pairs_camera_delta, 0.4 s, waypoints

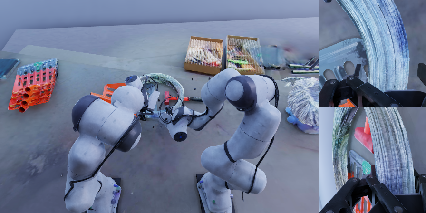R 49 31 1230, -17 -37 91, 16 90 40, 52. L -83 56 1197, 20 58 79, -27 81 -53, 88. Camera 1093, -2 -56 -83

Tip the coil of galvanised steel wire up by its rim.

R: position x=-3 y=-8 z=-2 rotation rx=+1.0 ry=-0.6 rz=+0.4 grip=-38 | L: position x=+1 y=-2 z=+5 rotation rx=+0.9 ry=-0.3 rz=+0.3 grip=+1
